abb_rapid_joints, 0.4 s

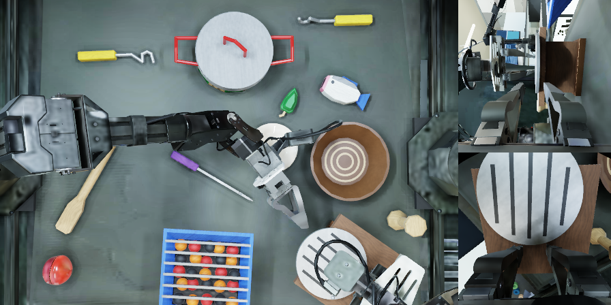R joints 44 -6 30 -1 65 82, -217 -251 108, 1 2 -100, 80 -60 0, 32. L joints 8 46 -4 -113 66 47, -105 -137 103, -76 -65 -1, 0 1 -100, 26. Camera -2 -3 844, 3 -1 -100, 0 -100 1
T_ROB_R: MoveAbsJ [44.1,-6.4,29.9,-1.0,64.9,82.1], vmax, fine, tool0;
T_ROB_R: g_MoveTo 31.5;
T_ROB_L: MoveAbsJ [8.3,46.3,-3.8,-113.5,65.7,47.0], vmax, fine, tool0;
T_ROB_L: g_MoveTo 26.4;

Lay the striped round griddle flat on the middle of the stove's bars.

T_ROB_R: MoveAbsJ [42.7,-9.9,28.2,-1.1,69.7,79.9], vmax, fine, tool0;
T_ROB_R: g_MoveTo 63.8;
T_ROB_L: MoveAbsJ [7.4,47.1,-4.8,-114.0,65.4,47.3], vmax, fine, tool0;
